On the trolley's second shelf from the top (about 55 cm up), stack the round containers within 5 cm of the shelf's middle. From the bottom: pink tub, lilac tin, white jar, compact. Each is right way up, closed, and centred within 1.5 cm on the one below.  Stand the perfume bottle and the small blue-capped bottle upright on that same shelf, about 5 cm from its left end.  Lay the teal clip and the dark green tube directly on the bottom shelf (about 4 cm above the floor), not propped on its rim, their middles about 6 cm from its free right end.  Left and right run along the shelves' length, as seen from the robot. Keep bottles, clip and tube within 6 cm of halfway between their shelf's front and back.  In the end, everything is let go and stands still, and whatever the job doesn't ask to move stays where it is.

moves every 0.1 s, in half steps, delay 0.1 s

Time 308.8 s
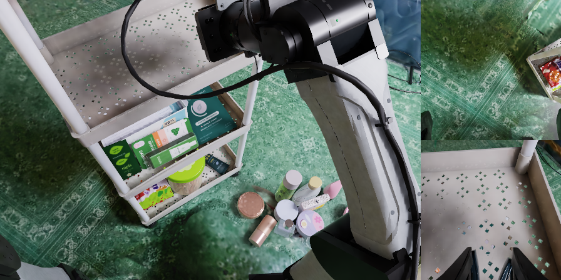C560 R503582349464559572589498545031 L392616325499589545600498506098

R566490429522478501500
R571514433514476499500
R568552451502472496500
R564576469496468496500
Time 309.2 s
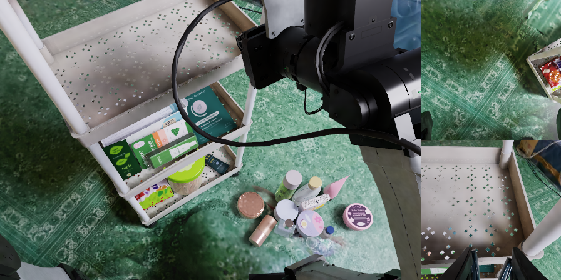C560 R517580339461551577587494549031 L392616325499589545600498506098

R554606497490462500500
R547624518486458503500
R535628530488454507500
R528624535491452512500
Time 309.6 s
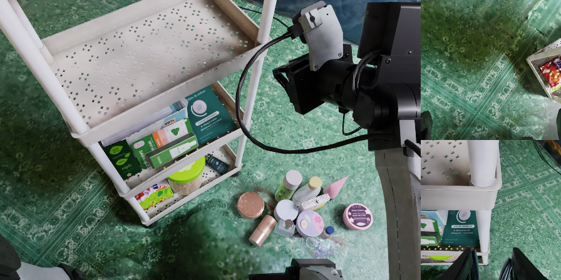C560 R533599340456558569584498555031 L392616325499589545600498506098

R520626541495452516500
R516626545497452518500
R502626548499454520500
R493626552503454522500
